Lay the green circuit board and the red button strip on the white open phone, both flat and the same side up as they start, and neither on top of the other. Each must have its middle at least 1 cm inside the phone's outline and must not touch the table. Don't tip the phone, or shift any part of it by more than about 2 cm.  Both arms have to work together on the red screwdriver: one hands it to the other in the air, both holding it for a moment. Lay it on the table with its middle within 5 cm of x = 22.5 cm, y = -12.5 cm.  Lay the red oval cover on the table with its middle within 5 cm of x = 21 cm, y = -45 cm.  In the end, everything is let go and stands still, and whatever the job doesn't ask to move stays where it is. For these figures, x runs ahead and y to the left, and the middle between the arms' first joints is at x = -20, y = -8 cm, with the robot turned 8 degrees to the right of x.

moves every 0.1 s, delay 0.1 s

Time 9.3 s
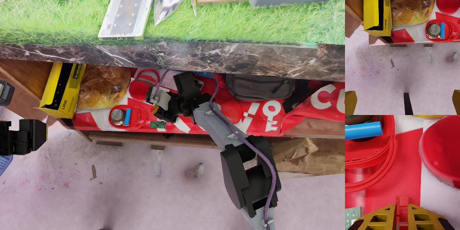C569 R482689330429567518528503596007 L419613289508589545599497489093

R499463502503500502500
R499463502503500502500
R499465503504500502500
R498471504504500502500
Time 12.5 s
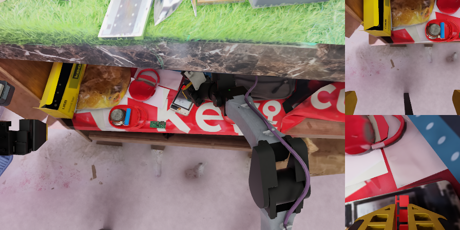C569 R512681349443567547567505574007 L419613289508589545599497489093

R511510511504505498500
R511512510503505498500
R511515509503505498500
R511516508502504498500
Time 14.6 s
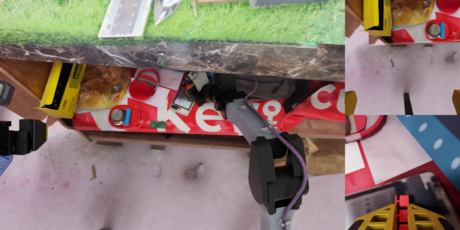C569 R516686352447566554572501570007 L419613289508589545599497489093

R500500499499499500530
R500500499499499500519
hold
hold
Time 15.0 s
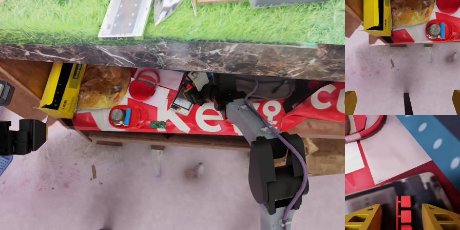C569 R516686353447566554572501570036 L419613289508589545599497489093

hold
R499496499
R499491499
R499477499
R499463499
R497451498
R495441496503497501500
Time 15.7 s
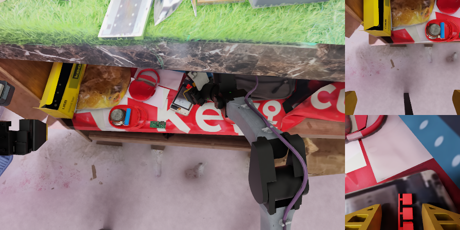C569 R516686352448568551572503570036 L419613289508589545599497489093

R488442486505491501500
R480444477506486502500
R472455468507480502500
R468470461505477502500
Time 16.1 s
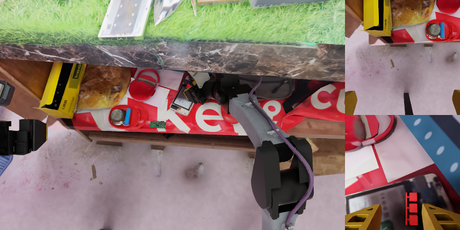C569 R515679349445569548568503573036 L419613289508589545599497489093

R469482462503479502500
R468488459502479502500
R468488458503478502500
R471484460504479502500
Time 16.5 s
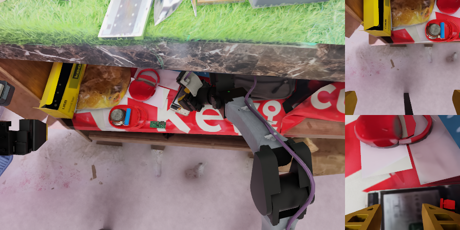C569 R508680339438569537554504584036 L419613289508589545599497489093

R469481460505478503506
R470479462505478504506
R472479464505480504500
R475479466504482504500
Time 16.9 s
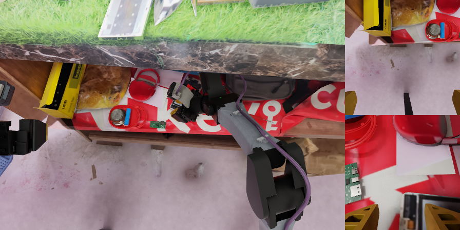C569 R500683329432569525538503593042 L419613289508589545599497489093

R479480469503484503500
R482479474503487503500
R484478477503489503500
R486478479503490503500
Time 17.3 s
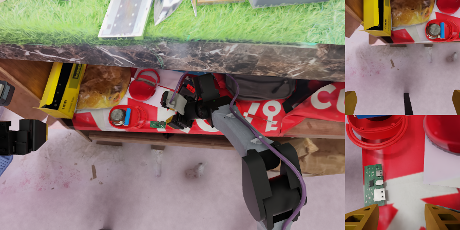C569 R495685323429569517526503597042 L419613289508589545599497489093

R487478480502491503500
R488478482502492504500
R488478482502492504500
R488479481502492504500
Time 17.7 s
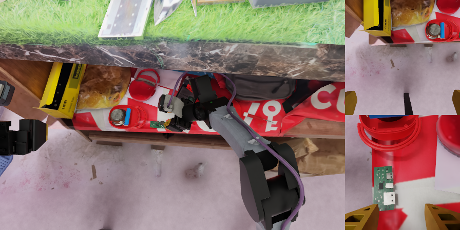C569 R493685321428569514521502598042 L419613289508589545599497489093

R488479482501493503500
R489479484501494503500
R491478486501495503500
R492477488501496503500
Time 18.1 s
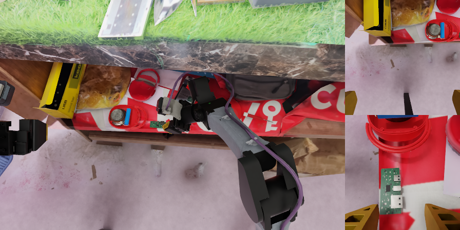C569 R492685319428568511517502598042 L419613289508589545599497489093

R493477489501496503500
R493477489501496503500
R493479491502497503500
R495484493501498503500
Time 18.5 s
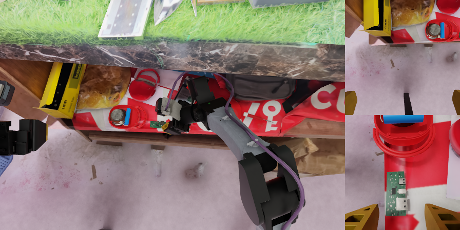C569 R491683317427568510515502599042 L419613289508589545599497489093

R498493496
hold
R502505500
R502505500
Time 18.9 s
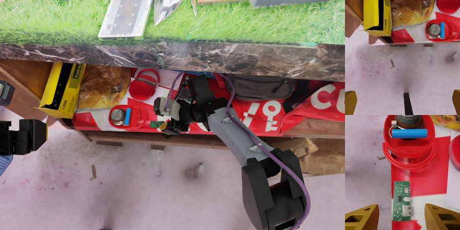C569 R489678316425566510514501599042 L419613289508589545599497489093

R502504501
R501504501
R501503502
R501503502
R501503502
R500503501
R500503501
R497506501
R495510501
R490519502
R485528502
R485534502
R487536501
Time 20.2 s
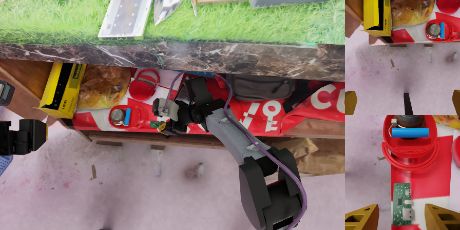C569 R487681316425565509513501599042 L419613289508589545599497489093

R493530503
R496523505
R497516506
R498513505
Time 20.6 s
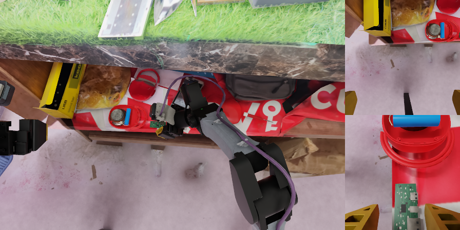C569 R485688315425565508513502599042 L419613289508589545599497489093

R498512504
R499512503
R499513502
R499513502
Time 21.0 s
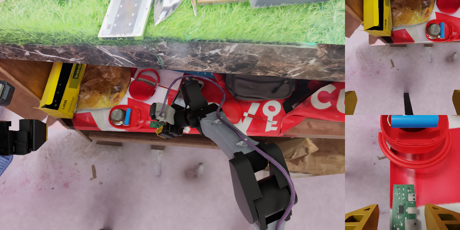C569 R485688316424565509513501599042 L419613289508589545599497489093

R499512502
R499508501
R500506500500501498474
R501506499499500498474
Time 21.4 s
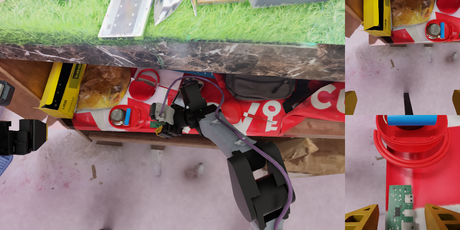C569 R484689316424564510513501599036 L419613289508589545599497489093

R501506498499500498486
R503506500499501497494
R503506500499501498494
R503506499499501498494
R503503499499500498504
R503500499
R503492499
R502484499
R502475500
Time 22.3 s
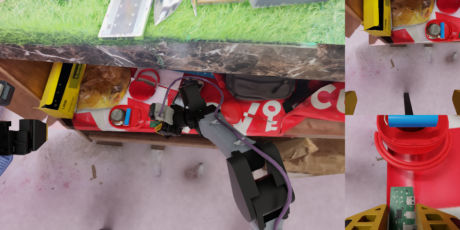C569 R484689316424564510513501599023 L419613289508589545599497489093

R502466499
R503464500
R502463500
R501463500503500502500
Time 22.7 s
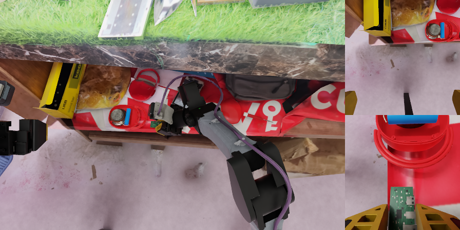C569 R485689316427567508514503599023 L419613289508589545599497489093

R500463501504499503500
R499463501504499503500
R499463502504499503500
R499463501504499503500
R499463502504499503500
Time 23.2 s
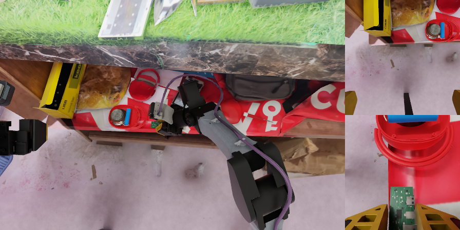C569 R485689315428569508515504599023 L419613289508589545599497489093

R498464503505499504500
R496467506506499505500
R495474507506499505500
R496485505504499504500
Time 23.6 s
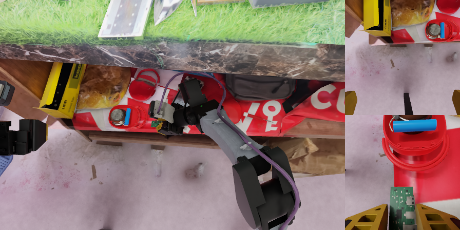C569 R486682315428569509515503599023 L419613289508589545599497489093

R497495501501499503500
R498500500
R497501500
R498501500
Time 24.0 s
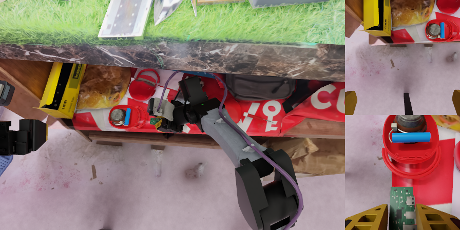C569 R485680316427567510514502599023 L419613289508589545599497489093

R498502501
R499502501
R499502501
R500503501
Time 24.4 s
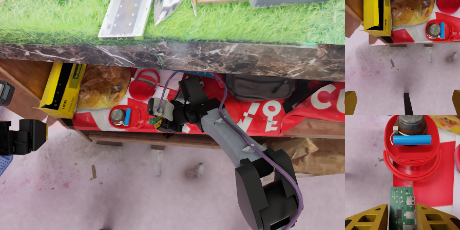C569 R485679315426566509514502599023 L419613289508589545599497489093

R500503501
R501503500
R500504499
R501504499
R503504502499501500500
R506504504499503499500
R513504512499508500500
R521505519499513500500
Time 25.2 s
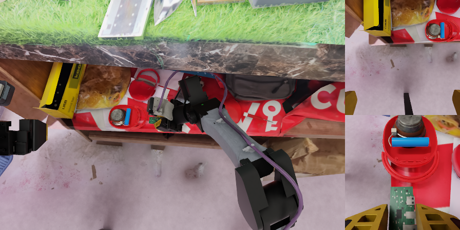C569 R484679316425566511514500599023 L419613289508589545599497489093

R531506527499520499500
R537507532498524499500
R529503526499520498500
R528498529501521498500
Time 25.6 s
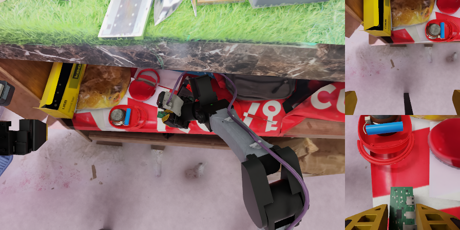C569 R493681323427565520529502596023 L419613289508589545599497489093

R528497529501521498500
R528498527501521498500
R529499527501520498500
R527501524501519498500
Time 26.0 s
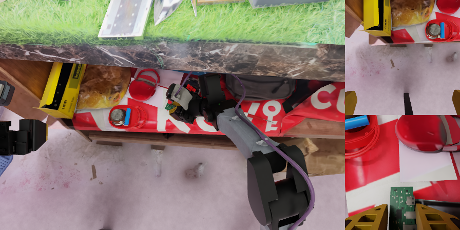C569 R500682331431565532544503590023 L419613289508589545599497489093

R523501521501517498500
R518502516501513498500
R515506513501511498500
R513508510500509498500
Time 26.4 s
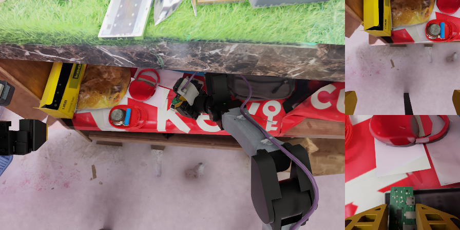C569 R505682336435565540554502584023 L419613289508589545599497489093

R512512508500508498500
R512515507499508498500
R512516506499507497500
R511519505498507497490
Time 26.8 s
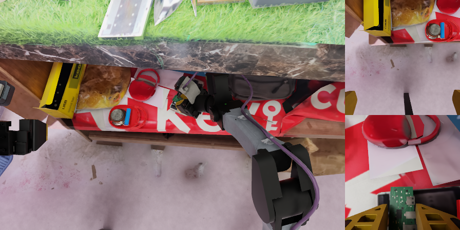C569 R506681337436564543556501583023 L419613289508589545599497489093

R510522504498506497490
R510523503498506497504
R510523502497505497500
R510523501497505497490
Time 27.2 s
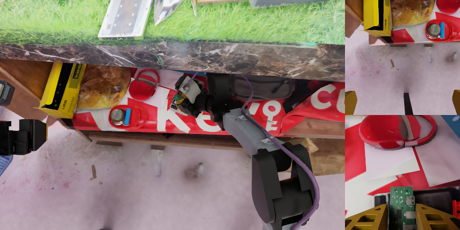C569 R506681338436563544557500582023 L419613289508589545599497489093

R510522501497505497490
R509521501497505497504
R509521501496505497500
R508519501497504497490
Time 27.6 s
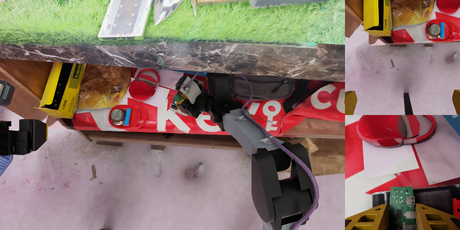C569 R507683338437563545558500581023 L419613289508589545599497489093

R506512500498503498490
R503505500499502499504
R502503500
R502502499499501499490
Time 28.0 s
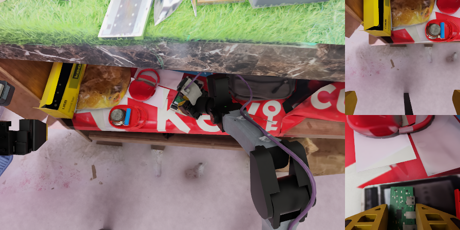C569 R508686339439565545560501580024 L419613289508589545599497489093

R501502499
R501502499499500499504
R501502499
R501502499499500499490
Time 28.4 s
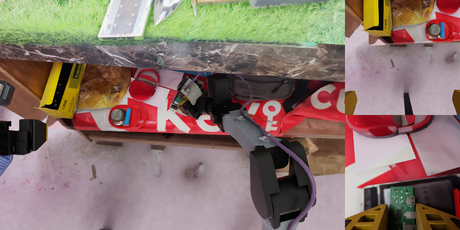C569 R508686339439565546560501580024 L419613289508589545599497489093

R501502499
R501502499499500499504
R501502499
R501502499499500499490
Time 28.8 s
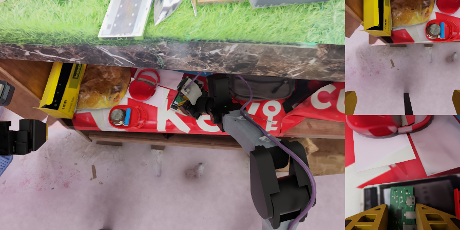C569 R508686339439565546561501580024 L419613289508589545599497489093

R501502499499500499525
R501502499499500499526
R500502498499500500518
R497502495
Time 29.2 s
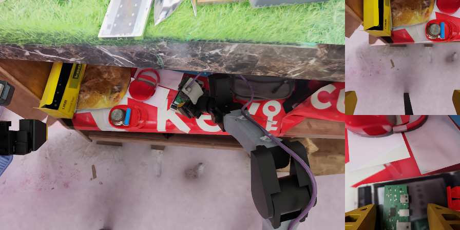C569 R510686340441565547562500579047 L419613289508589545599497489093

R497502495
R498502496
R498498496
R499493496
R498479496
R498464497
R502452496
R505440497502498500500
